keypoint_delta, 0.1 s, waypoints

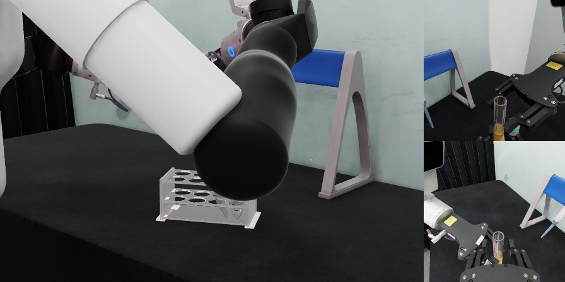R -17 158 1169, -39 34 85, 91 -1 42, 38. L -19 206 1172, 95 31 -7, -7 -1 -100, 18. Camera 410, 0 23 97, 100 -1 0

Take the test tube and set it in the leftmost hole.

R500500499496500499505500502 L499499499501501512500501490
